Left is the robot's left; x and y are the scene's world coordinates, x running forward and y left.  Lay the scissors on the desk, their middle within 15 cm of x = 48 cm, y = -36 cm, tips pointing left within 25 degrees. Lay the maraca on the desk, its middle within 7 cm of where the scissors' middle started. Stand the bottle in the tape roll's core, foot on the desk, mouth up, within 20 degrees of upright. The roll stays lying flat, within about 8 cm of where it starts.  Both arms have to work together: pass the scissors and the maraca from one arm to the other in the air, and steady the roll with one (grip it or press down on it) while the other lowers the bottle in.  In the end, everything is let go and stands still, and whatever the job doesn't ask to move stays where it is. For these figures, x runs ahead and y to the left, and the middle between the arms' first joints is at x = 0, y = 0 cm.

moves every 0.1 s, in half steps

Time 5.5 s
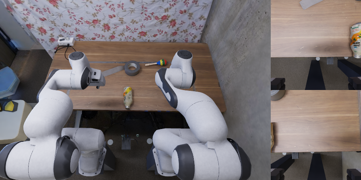C560 R555713383500600503600500497078e553630265 L429718380501600499600499499078e427630267

L478510511498502501500
L457520523496504501500
L440530532494506500500
L443530533494508500500
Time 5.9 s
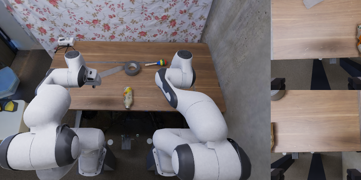C560 R555713383500600503600500497078e553630265 L420722384501600496600499496078e427627275

L445526533496508499500
L442524531496506501500
L440526532494506502500
L442528531494508502500
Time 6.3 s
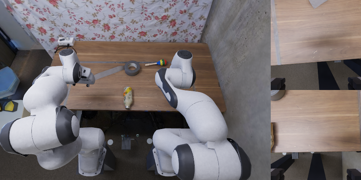C560 R555713383500600503600500497078e553630265 L409727390500600493600499491078e425624287

L443528533494508500500
L442528531494508500500
L442526531494508502500
L442526531494508502500
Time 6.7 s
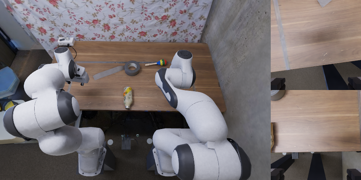C560 R555713383500600503600500497078e553630265 L397733396499599488599499485078e423624301

L442528531494506502465
L442528531494506502465
L443528533494508502479
L442526531494508502500
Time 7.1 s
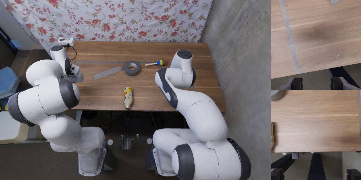C560 R555713383500600503600500497078e553630265 L386739402497599484598500480039e421625314

L440526532494508502509
L442526531494508502500
L442528531494506502500
L442528531494506502500
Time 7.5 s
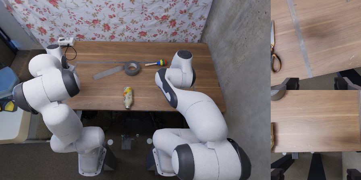C560 R555713383500600503600500497078e553630265 L374744408495598481597500475043e418629327

L442528531494508500500
L442528531496508499500
L444528531496506499500
L444530529494506502500
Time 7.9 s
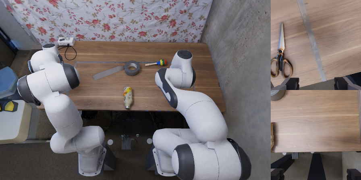C560 R555713383500600503600500497078e553630265 L362750414493597477595500470043e414635338

L444530529494506502500
L444532529494508502500
L443532527494508502500
L443534525494506502500
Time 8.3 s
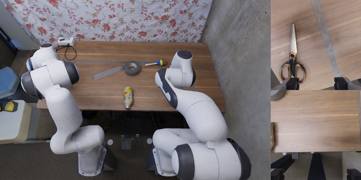C560 R555713383500600503600500497078e553630265 L351757419491596474594500465043e410643347

L445536524494506502500
L446536522494508502500
L467522514496504501500
L474520510496504501500
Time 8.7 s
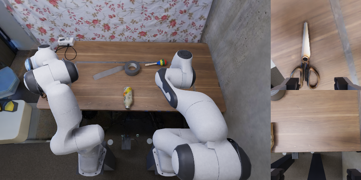C560 R555713383500600503600500497078e553630265 L342763422489595472592500462043e405650355

L475520507
L469528509496504501500
L477522507
L487514506
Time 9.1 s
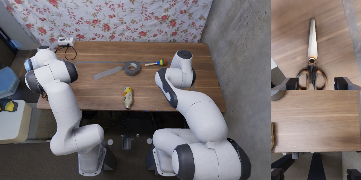C560 R555713383500600503600500497078e553630265 L337767423487595470592499460043e403655358

L488510503498502501500
L485516500
L488516501
L490512501500502500500
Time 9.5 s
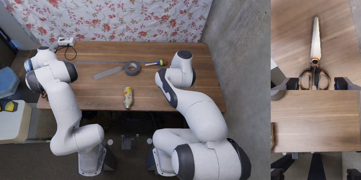C560 R555713383500600503600500497078e553630265 L335770423487594469591499459043e402657359

L490510503
L488514501498502501500
L492512502
L497506503
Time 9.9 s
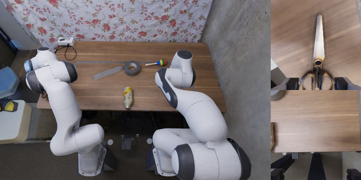C560 R555713383500600503600500497078e553630265 L333772424486594469591499458043e401659360

hold
hold
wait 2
L499520490
L496542480500502500500
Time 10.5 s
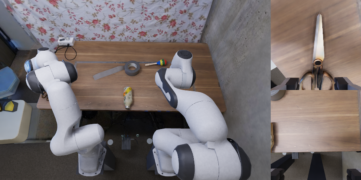C560 R555713383500600503600500497078e553630265 L333774423486594468591499458043e401659360

L495556476502504501500
L495548483
L497530488500504500500
L498524492
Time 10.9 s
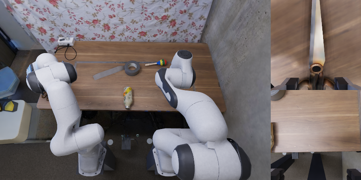C560 R555713383500600503600500497078e553630265 L332782419486594469590499456043e399662361

L496524495
L496522495
L496516495
L497510497
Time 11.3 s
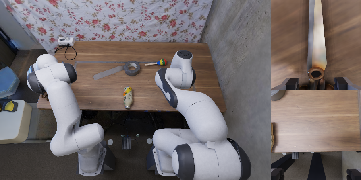C560 R555713383500600503600500497078e553630265 L332786418485594469590499455043e398664362

L498512499
L497514497
L497516497
L498510499
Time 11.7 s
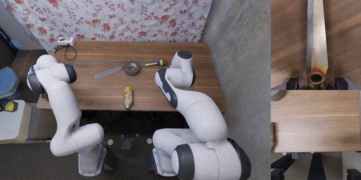C560 R555713383500600503600500497078e553630265 L332789417485594469589499455043e398665363

L498504501502500501467
L501500502501500502467
L500500500500500500481
L499500498500500500488
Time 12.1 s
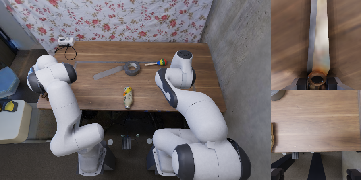C560 R555713383500600503600500497078e553630265 L332789417485594469589500455023e398665362

L500500500500500500488
L500500500500500500488
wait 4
R493504510502492499500 L500472500
R487508518504486501500 L500446500500496500490
R482512524504484501500 L508422498500488500490
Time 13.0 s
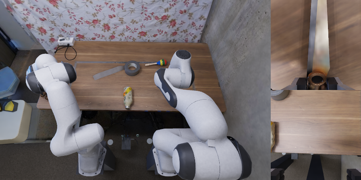C560 R553714385500600504600500503078e553630267 L332782417486594469591500458023e399661361

R485512521504486501500 L516424497500480500490
R490508515502490501500 L516448499500482500490
R489508518504488501500 L525456501498482501490
R486510523504482501500 L535456500500476500490
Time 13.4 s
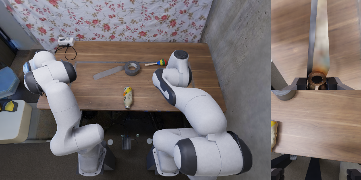C560 R550715388499600507599500513078e554628270 L336770417490594467596500471023e402654357

R481512526504480501500 L551454504500474500490
R483512526505480503500 L557456504500476500490
R483510526505480503500 L561472501498476501490
R482512524505482503500 L561478503500474500490
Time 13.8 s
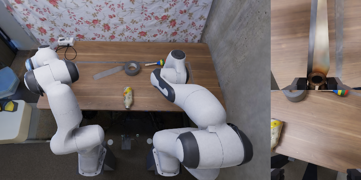C560 R546718393497599510596500528078e556627276 L348763418496594466599500489023e407649354

R482512524505482503500 L563480503500474500490
R483512526505480503500 L564482504500476500490
R484512525505480503500 L568488503500476500490
R483512526505482503500 L568492505500474500490
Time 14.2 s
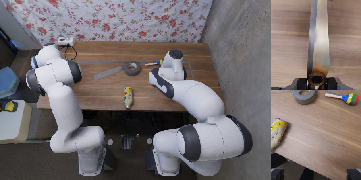C560 R543720398494599513591500541078e557625281 L362760420502594466600500508023e412645351

R480512525505482503500 L566494504500474500490
R482512524505480503500 L566494504500476500490
R483510526506480505500 L568494505500476500490
R484512525504482505500 L568494505500474500490
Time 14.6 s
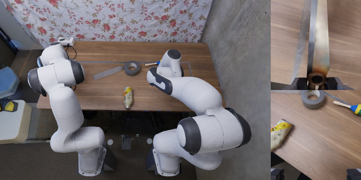C560 R539722402490598516585500553078e557624287 L376759421509594467597500526023e416643349

R483512526504482505460 L566494506502474499490
R481512526505480503460 L566494504502474499490
R483512526506480505474 L566496504500474500490
R484512523504482505500 L566496506500476500490
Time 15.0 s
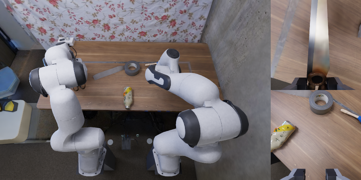C560 R535725407486597517576500565031e557624294 L390758422515594469590500544023e419640347

R482512524504480505512 L566496506500476500490
R480512525503480503500 L568494505500474500490
R480512525504482505500 L568494503502474499490
R484512525504482505500 L566496506502476499490
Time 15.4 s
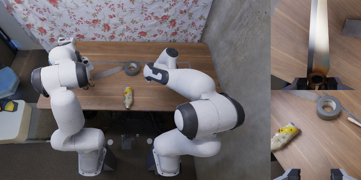C560 R532727412480597517566500575037e556624300 L404757423520594472581500559023e422638345

R483512526506480505500 L566496504500474500490
R480514525504480505500 L566496506500474500490
R479512523504482505500 L567496508502476499490
R482512524504482505500 L566496504502476499490
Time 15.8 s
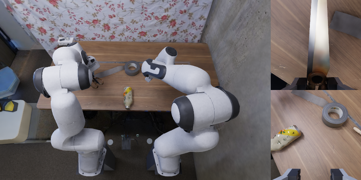C560 R528729416475595516555500584037e555624307 L418756424525594477568500573023e426637343

R482512524504480505500 L566496504500474500490
R479514523502480506500 L568496503501474502490
R481514522502480506500 L568498505501474502490
R479512523502480506500 L568498503502474499490
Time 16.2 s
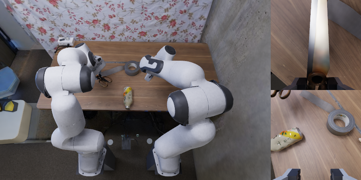C560 R524732420470594514542500591037e552625313 L432756425528594481553501585023e429635340

R479512521502482506500 L566498504502474499490
R479514521502482506500 L566496504500474500490
R478514519502480506500 L568498503500476500490
R480514518502480506500 L568498503502476499490
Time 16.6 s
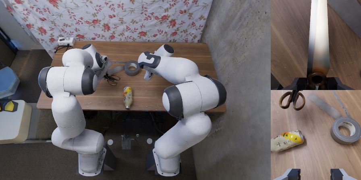C560 R519734424464593511529500596037e548626319 L446755426531594487537500593023e432634339

R478514519502482506500 L565498502502474499490
R476514519502482506500 L567498501500474500490
R475514515500480506500 L568498503500474500490
R475514514500480506500 L566498504500474500490
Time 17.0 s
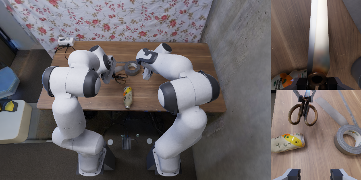C560 R514737427460591506515500599037e545628324 L460755426533594493519501598023e436634337

R477514513500480506500 L565500502502474499490
R477516513502482506500 L563500503502476499490
R486510508501490504500 L538500502501486502490
R488508503501492502500 L534500501501488502490
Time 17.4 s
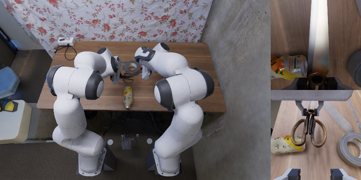C560 R510740428457590502505500600037e543630329 L471755426534594498505500600023e439634337

R488506501499490502500 L530500504500484500490
R486508502499490504500 L540500503502486499490
R491508505501494502500 L529502500500490500490
R492508502501494502500 L516500504500492500490
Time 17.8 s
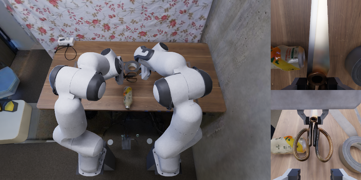C560 R508741428455589499499500600037e542631330 L477755426534594501497500600023e441634337

R492504500501494502500 L516500504500494500490
R492506502499494502500 L520500503
R495506504 L519502501500496500490
R495504504501496502500 L513500502500494500490
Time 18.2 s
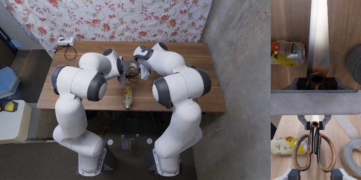C560 R507742429454589498495500600037e541631331 L480755426534594502493501600023e442635337

R492504502501496502500 L514498504502494499490
R494506500501496502500 L516500504
R496504501 L511502503500496500490
R499502502 L503502503
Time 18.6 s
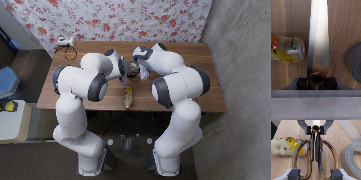C560 R505743428454589497493500600037e541632332 L483755427534594503491500600023e443635337

hold
hold
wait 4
R494520500
R487538499
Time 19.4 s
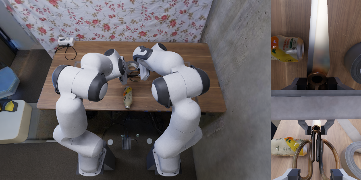C560 R505745428453588496493500600037e540632333 L483755427534594503490500600023e443635337

R484548501
R484536503
R488522503
R494510502
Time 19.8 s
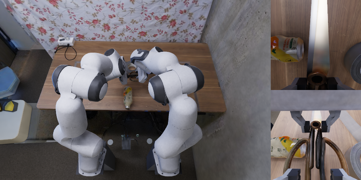C560 R502752428453588496493500600037e537635337 L483755427533594503490500600023e443635337

R496512501
R494512500
R492516500
R492516500
